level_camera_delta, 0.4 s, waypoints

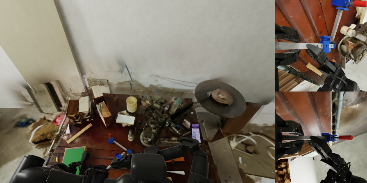R -182 1140 307, -92 39 -4, -38 -85 38, 12. L -210 1140 279, 76 61 21, 59 -52 -62, 20. Camera 1226, 1 74 68, 100 -1 0

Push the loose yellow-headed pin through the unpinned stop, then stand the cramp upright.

R500500500500500500488 L500499501500500499514
